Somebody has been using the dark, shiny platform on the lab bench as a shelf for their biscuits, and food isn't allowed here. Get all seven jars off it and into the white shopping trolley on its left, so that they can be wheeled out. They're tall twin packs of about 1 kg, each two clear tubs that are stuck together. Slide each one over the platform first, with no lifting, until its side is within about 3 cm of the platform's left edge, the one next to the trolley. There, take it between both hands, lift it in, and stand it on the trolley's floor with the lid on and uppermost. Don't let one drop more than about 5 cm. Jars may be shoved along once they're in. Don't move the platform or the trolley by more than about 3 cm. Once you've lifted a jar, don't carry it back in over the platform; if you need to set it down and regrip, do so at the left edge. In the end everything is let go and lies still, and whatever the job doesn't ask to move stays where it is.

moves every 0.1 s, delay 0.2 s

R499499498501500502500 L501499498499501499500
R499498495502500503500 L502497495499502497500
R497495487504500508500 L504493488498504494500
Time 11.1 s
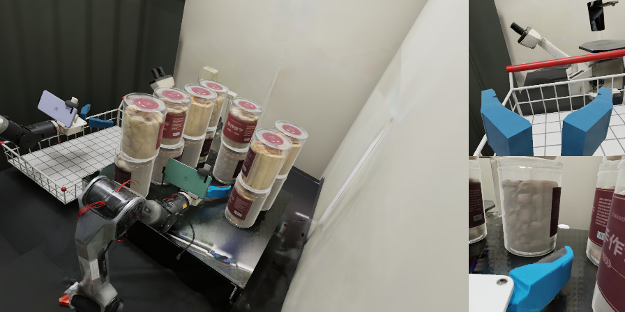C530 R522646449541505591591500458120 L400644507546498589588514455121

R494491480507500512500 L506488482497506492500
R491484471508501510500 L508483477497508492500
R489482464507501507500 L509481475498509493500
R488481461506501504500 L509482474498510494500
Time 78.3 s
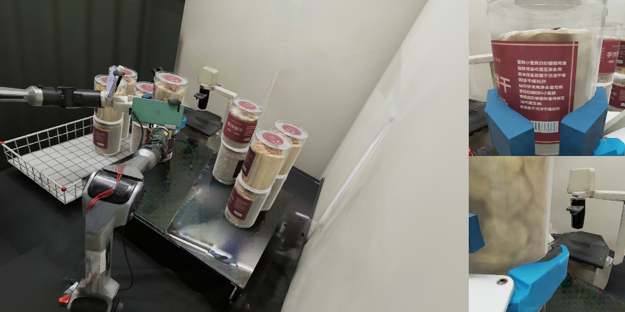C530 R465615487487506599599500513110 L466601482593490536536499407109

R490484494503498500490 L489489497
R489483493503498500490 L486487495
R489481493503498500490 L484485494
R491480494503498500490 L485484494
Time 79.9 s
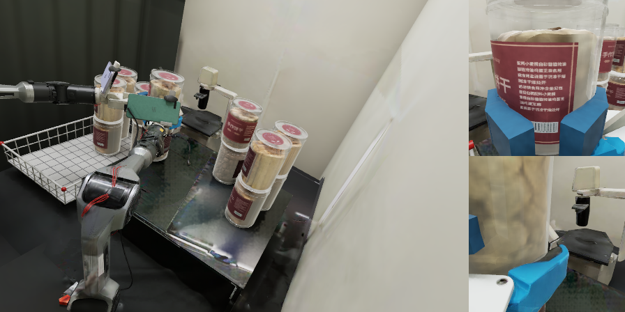C530 R462612484486508599599501514110 L462598479593493537537499407109

R499491499503499500490 L499493499
R500494500 L499496499
R500496500 L500498499
R500497500
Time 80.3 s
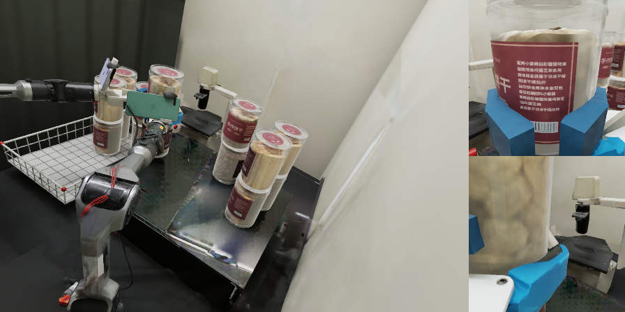C530 R461609484486506599599500515109 L462595479592491537537501407109

R500497500
hold
hold
hold
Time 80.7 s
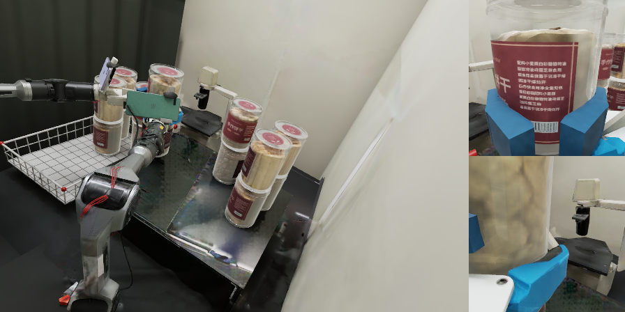C530 R461609484485505599599500515109 L462595479592490537537500407109

R496498498 L496499496
R492496496 L492497494499499501490
R479494491500497500490 L480495490499497501490
R469494488500496501490 L470496486499496501490
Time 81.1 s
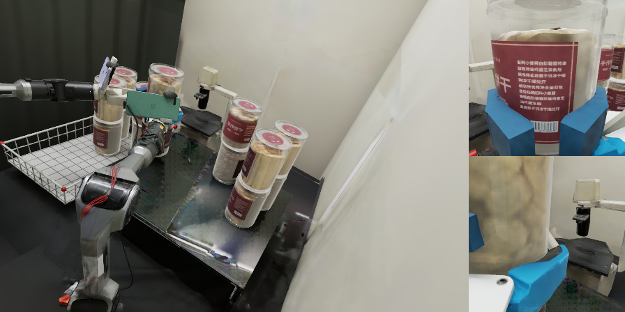C530 R459607483484504599599500516109 L460593478592490538538501407108

R461501488499494501490 L462502486499494501490
R458506490498494500490 L460507488499494501490
R462510492497495500490 L464511490499494501490
R463512494497495500490 L464513492499494501490
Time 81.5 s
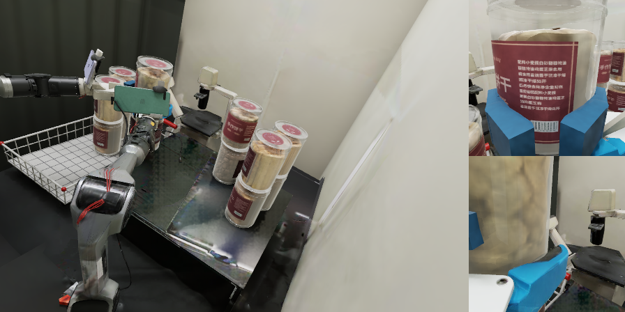C530 R446604479477502597597500523109 L446590474589489544544501410108

R462514495497494500490 L463515492499494502490
R463515496497494500490 L465516493499494502490
R462517497497494500490 L464518494499493502490
R461520498498494500490 L463521496499493502490
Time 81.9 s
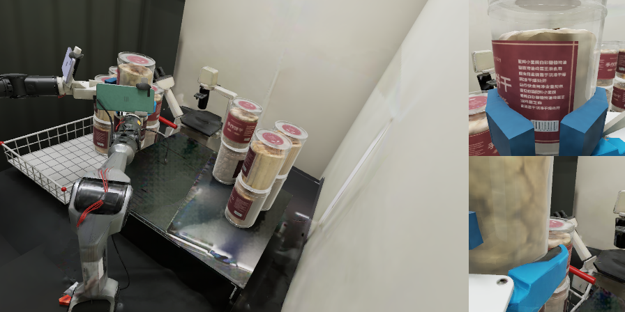C530 R432605477469502595595500531109 L433591471586488550551501414108

R463520500498495500490 L465522497499494502490
R463522501498495499490 L466524499499494502490
R462523502498494499490 L465525499498494502490
R464524502498494499490 L466525500498493502490
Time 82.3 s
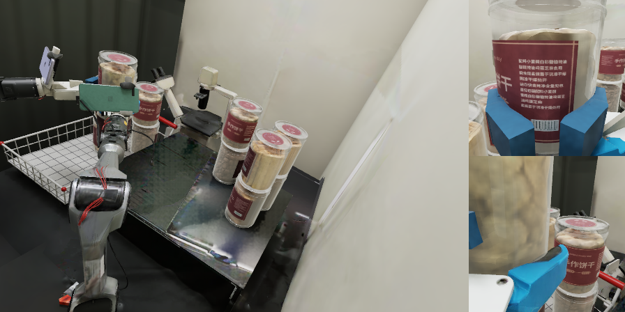C530 R420608475463502593593500537109 L421594470582487556556501417108

R463525504497494499490 L466527502498493502490
R463526505497494499490 L465528503498493502490
R464526506498494499490 L466527504498494502490
R464527509498494499490 L466529506498494502490
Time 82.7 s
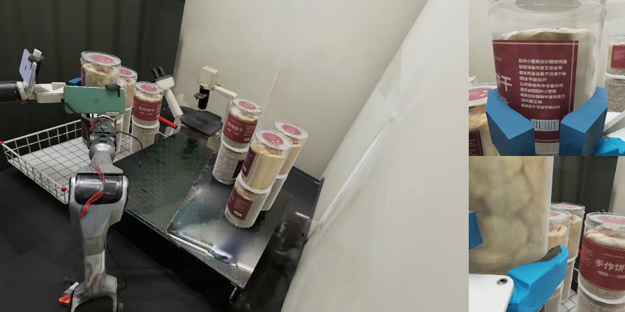C530 R405613475454502589589500546109 L407599470576487563564501423108

R464527511498494499490 L466530509498493502490
R467526512498494499490 L469529510498494501490
R467527515498494499490 L469530513498494501490
R467528519498494499490 L469531516498494501490
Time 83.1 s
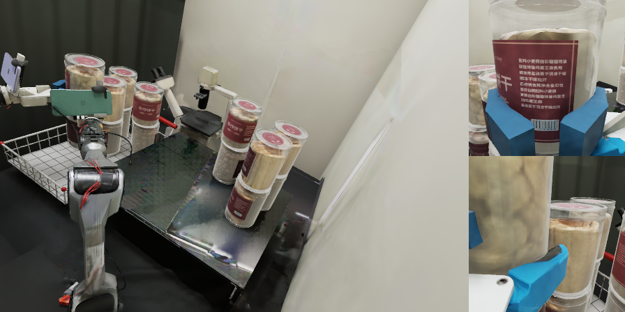C530 R392620477447502585585500553109 L395606472571488569570501429108

R470527519498495498490 L471529517498494501490
R472529523498495498490 L473530520498495501490
R473531526498496497490 L474533524498495500490
R480528523498497497490 L481529520498497500490
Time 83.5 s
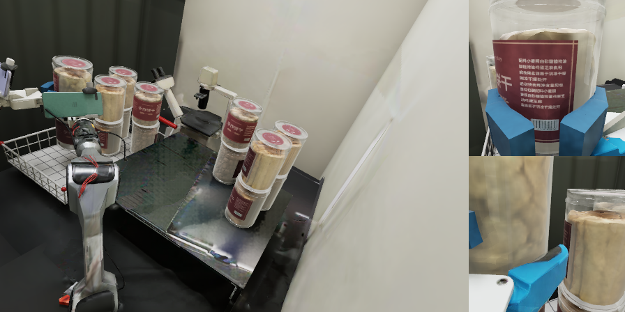C530 R381626482441501580580501559109 L384612477565488575576502434108

R484530524498497497490 L484530520498497500490
R487528524499498497490 L486529521498497499490
R491524520499499497490 L490525517
R495524518499499497490 L494525515498499499490
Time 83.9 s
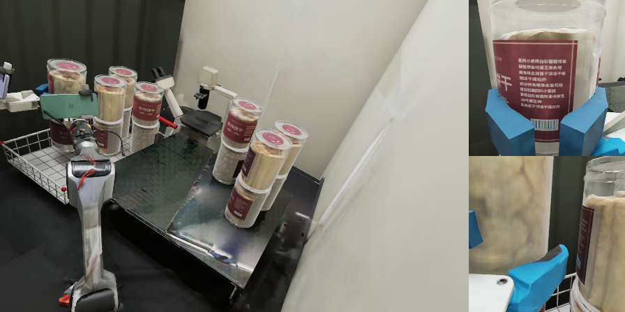C530 R374632487437502578578502563109 L377617483562489578579502438107

R498523517499499497490 L497523512498499499490
R498522516499499497490 L498522512
R500519513499500496490 L499520509
R503519511499500497490 L501519507499500499490
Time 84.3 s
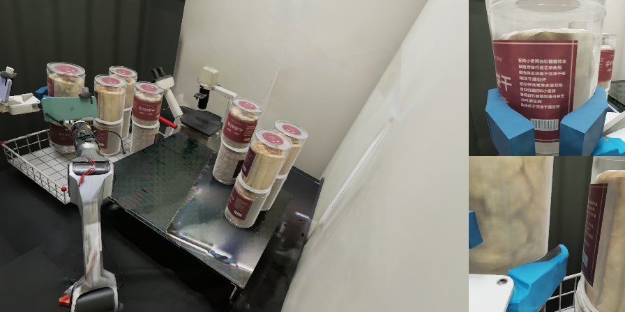C530 R371637492435502576576502565109 L374623488559490580580501440107

R504519509499500497490 L504519504
R504520508 L505519503
R504520507 L504520503500500501490
R504520507498500498490 L504519502
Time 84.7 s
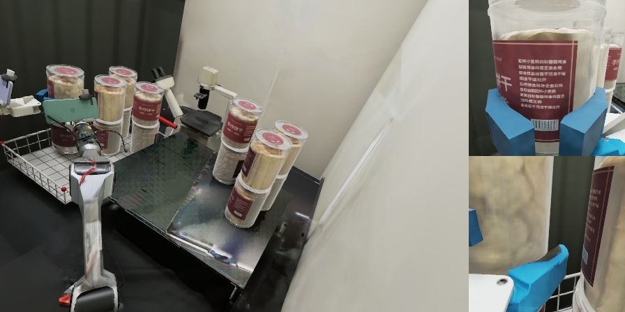C530 R371639493434502575575500566108 L374625489558489580581499441107

R504520507 L505519502500500502490
R504517507 L505516501
R503514505 L505513500
R504512505 L504512500
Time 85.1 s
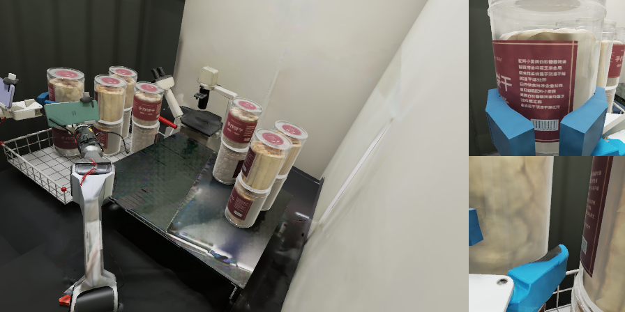C530 R371642494433502574574500567108 L374628490557489581582498442107

R504512505 L505511500501501503490
R505512505 L505511500501501503490
R505511505 L504510499501501503490
R504509505 L503508499
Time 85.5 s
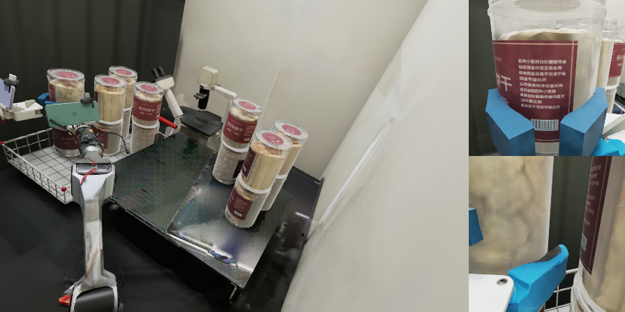C530 R371643494433502574574500567108 L374629490557488581582498442107

R503509504 L503507499500500503490
R503508503 L503507499500500503490
R502508503 L503507499500500503490
R502508503 L502507499500500503490
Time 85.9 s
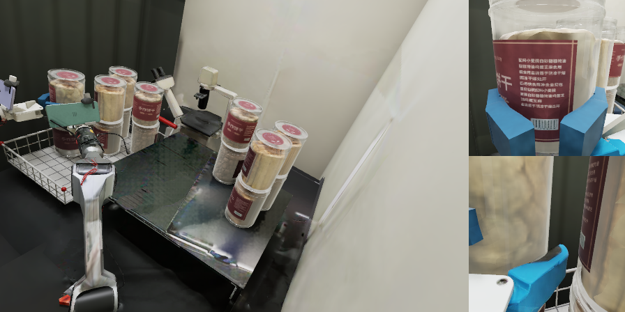C530 R372643494433502574574500567108 L374629490557487581582498442107

R502508503 L502506499499501503490
R502508503 L502506499
R502508503 L502506499
R502508503 L502505499
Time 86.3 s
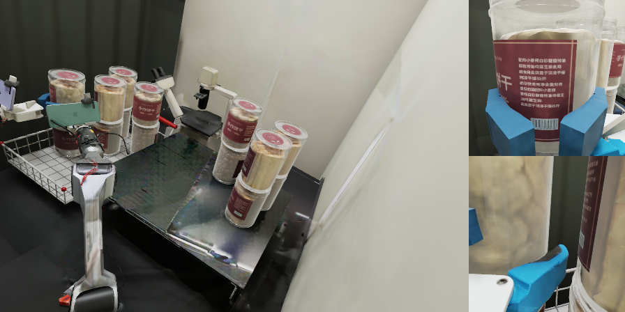C530 R372643494433502574574500567108 L374629490557487581582498442107

R502508503 L502505499
R502508503 L501505499
R502508503 L501504500
R503508503 L501504500
R503508503 L501504499
R502508503 L501503500
R502508503 L500503500
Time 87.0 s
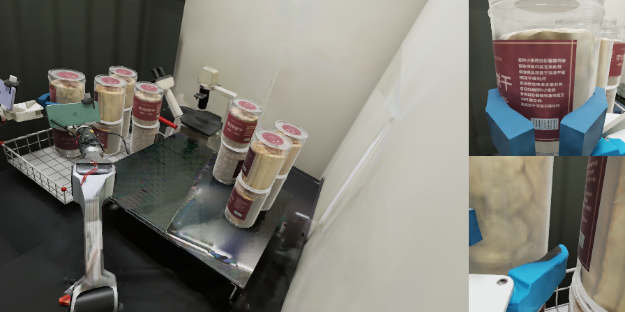C530 R372643494433502574574500567108 L374629490557488581581498442107

R502508503 L500503500
R502508503 L500503500
R502507503 L500503500
R504511498 L500500502
R506514494 L500498504
R506514494498500498514 L500498503500499500514
R505513496498500497513 L498498504499498499514
R503514497498500497510 L495499505498498496511
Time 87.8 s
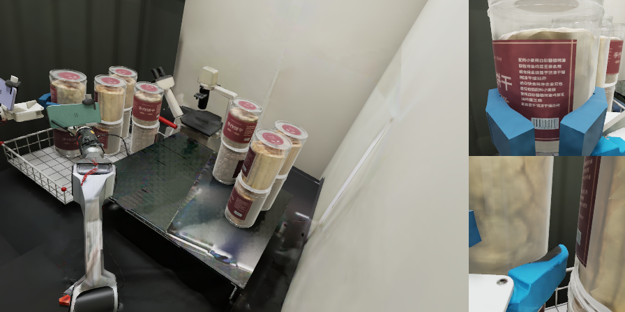C530 R373642494434501575575502566110 L376629490560489579580504440109

R502522499495501497500 L495499505494499490500
R503524500494501497500 L495501505492499488500
R504524501494501497500 L495501505492499488500
R505522499493502499500 L495500502492498488500
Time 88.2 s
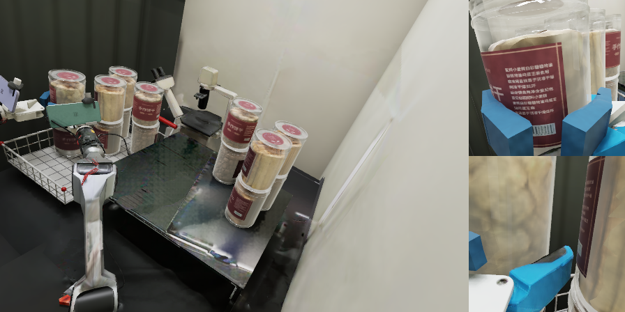C530 R373640493432499574574499568120 L376628490560489580580513442119

R505520496492502500500 L494500499493497489500
R508518490489504503500 L493497494494495490500
R511514486486505506500 L494494488496494492500
R518510478484507506500 L493492484497493492500
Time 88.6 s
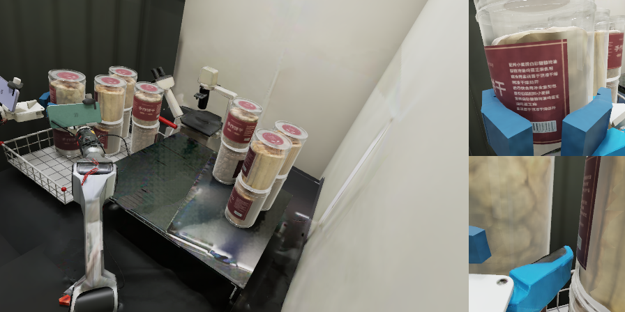C530 R374640490434501575575505566120 L375628489557490582582508444119

R523506473484508505500 L493493481497492492500
R522506478487507504500 L493496485496493492500
R526504479493507499500 L495497484496494492500
R531503479498506494500 L497498482495495492500
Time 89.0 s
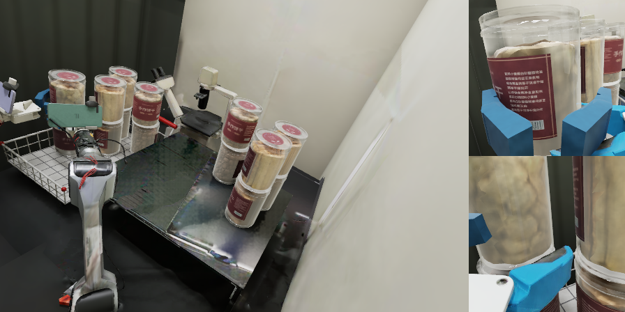C530 R380639481439507579578518560120 L375625482551487585586509450119

R537502477501507490500 L498497479496496492500
R527503485501505492500 L498498486496497491500
R531504489501506493500 L501497486496499491500
R537505490501506493500 L504496484497500492500
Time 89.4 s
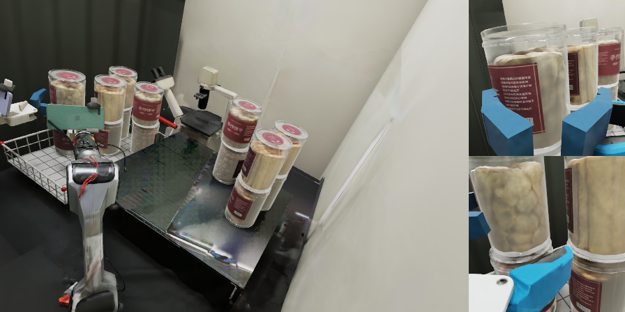C530 R387636474443509581582511556120 L375623477548486587588510453119

R544505488501507492500 L506494481497501492500
R535507493500506493500 L504495485497501492500
R535508494499506494500 L505494486497503492500
R538511493499507495500 L509492485497504492500
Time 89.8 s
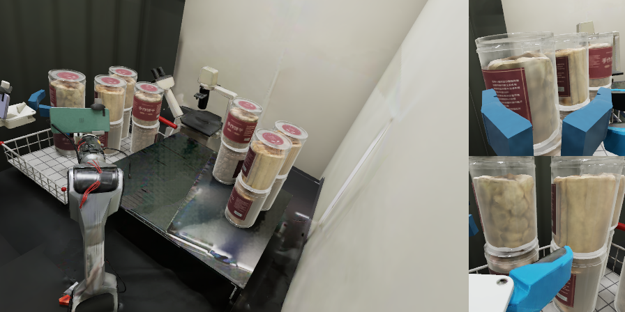C530 R398632469448508585585504552120 L377621472548486586588510453119

R544513492498508494500 L513490481498506492500
R534515495498507495500 L510491486498504492500
R535516496497507495500 L512489488498505492500
R538516496496507496500 L516487488498507493500
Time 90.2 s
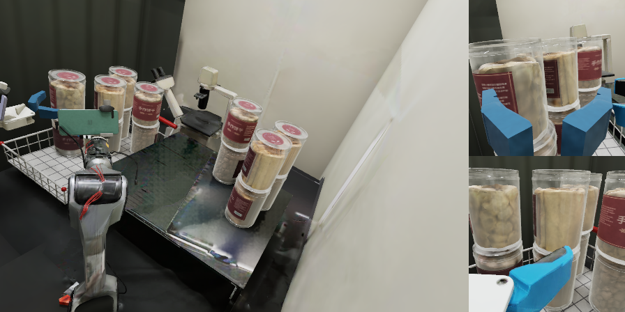C530 R409628467454506589589501546120 L381620467551485584586510449119

R546515495496509497500 L518484488498508493500
R535517497496507497500 L513484490498507493500
R534518498496507497500 L515485491497507493500
R538517498496507497500 L519485492496509492500
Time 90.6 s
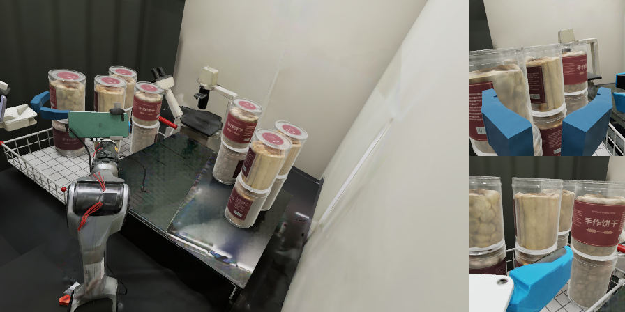C530 R422626464462505592592501539120 L386617463557484580582510444119

R545515497496509497500 L523484492496510492500
R535516498496507498500 L516487496496508492500
R533516498496507498500 L518488496495508493500
R537517498495507498500 L521487496495509492500
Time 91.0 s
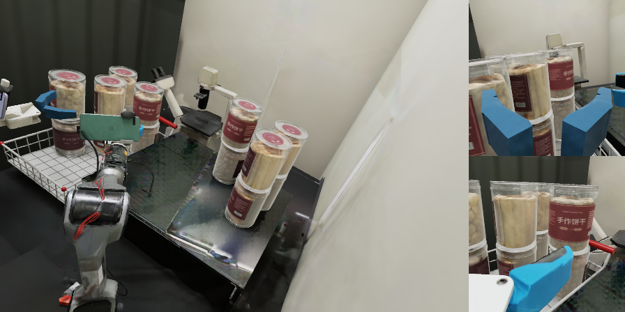C530 R433624463469503595595500531120 L392615462563484576578510438119

R544515497496509498500 L526485496494510493500
R534517498495507499500 L519488497494508493500
R534518499495507498500 L518488500494507493500
R537518499495508499500 L520489501494508493500
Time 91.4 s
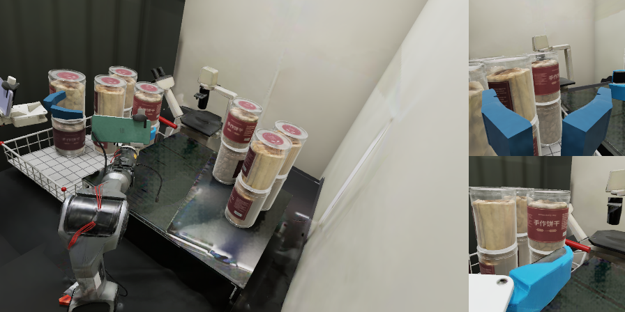C530 R446621462477501597597500523120 L399612461569485570572509431119

R544517498495509499500 L525487500494510493500
R533519499495507499500 L519487499495508493500
R533518499495507498500 L520485497495508493500
R537518499495507498500 L523485498495509494500
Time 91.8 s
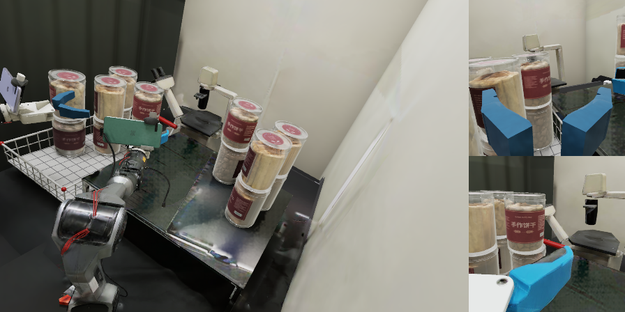C530 R457619461485499599599501515120 L404611462573487567568507427119

R544516498495509499500 L527484499495510494500
R533518499495507499500 L520487499495508494500
R533518499495507499500 L521487498495508494500
R538518499495508499500 L523488499494509494500
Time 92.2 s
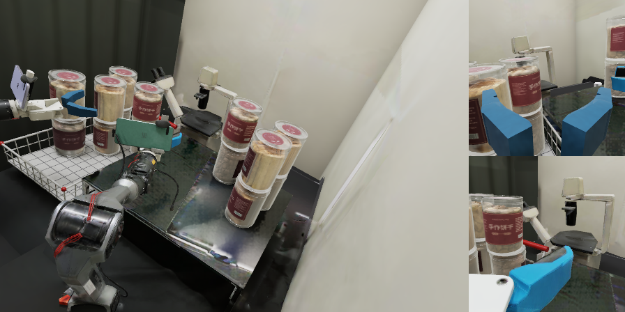C530 R469617460494498600600501506120 L412610464578489561562507422119

R545516498496509499500 L527484499495510494500
R534516499496507499500 L521486497495508494500
R534515499496507500500 L521487498495508494500
R537515499496508500500 L523487499494508494500
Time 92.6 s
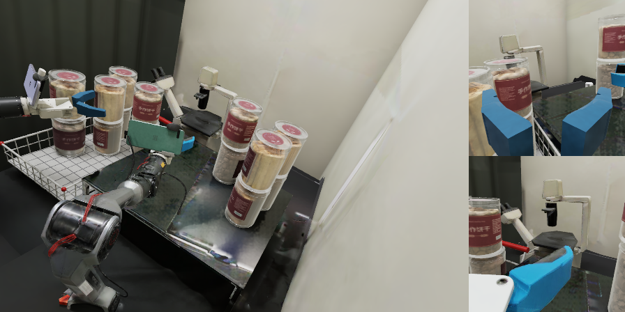C530 R481616459503497600600500497120 L418608465582489556557506418119

R545513498496509500500 L526486500494509494500
R534513500496507500500 L520487498494508494500
R535512501496507500500 L520487498495508494500
R538512501496508499500 L522486499495508494500
